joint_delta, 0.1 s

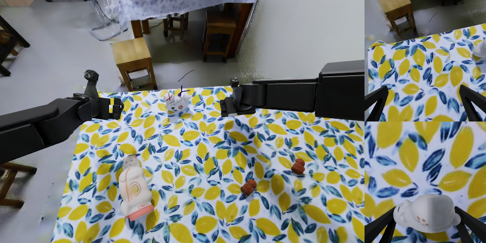R joints -64 29 107 -75 -104 -37 35, 591 -180 53, 18 5 -98, 15 -99 -2, 80. L joints 37 -57 -72 107 71 41 -24, 552 288 161, 66 -9 -74, -14 -99 0, 99. Torso joints 29. Base. Camera 217 26 622, 50 0 -86, 1 -100 0

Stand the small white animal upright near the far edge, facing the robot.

R527529470497545514441459 L500500500500500500500501 B500500500
